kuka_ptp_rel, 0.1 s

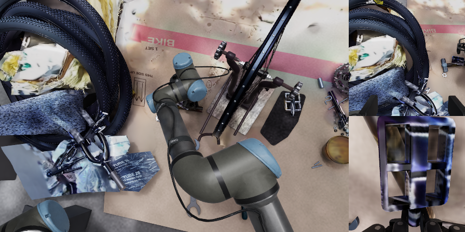R joints -52 -170 -44 -77 92 -35, 658 -27 62, -28 -19 -94, 92 -32 -22, 16. L joints -47 -53 -110 -86 71 39, 375 434 752, 49 -1 -87, 0 -100 1, 87. Camera 381 -141 1217, 17 17 -97, 26 -96 -12

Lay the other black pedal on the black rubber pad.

R: PTP_REL {A1 0.00, A2 0.64, A3 -0.47, A4 -0.17, A5 0.00, A6 0.00}
R: GRIP(0.0)
